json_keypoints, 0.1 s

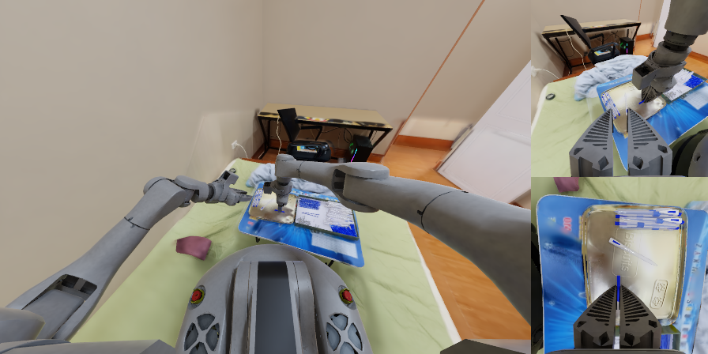R 559 -65 20, 5 -2 -100, 97 -24 5, 5. L 543 112 165, 54 -49 -68, -67 -74 0, 32. Base. Camera 43 24 730, 75 0 -66, 0 -100 1
{"right": {"points": [553.0, -62.6, 139.9, 547.1, -61.6, 19.4, 571.3, -67.6, 20.7]}, "left": {"points": [477.9, 170.8, 246.6, 525.4, 92.6, 164.7, 560.5, 131.6, 164.6]}, "base": [0.0, 0.0, 0.000]}

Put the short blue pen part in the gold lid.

{"right": {"points": [553.2, -62.2, 139.8, 547.9, -61.1, 19.3, 571.2, -66.9, 20.6]}, "left": {"points": [478.0, 170.9, 246.5, 525.0, 92.1, 164.6, 561.1, 132.2, 164.6]}, "base": [-0.1, 0.0, 0.000]}
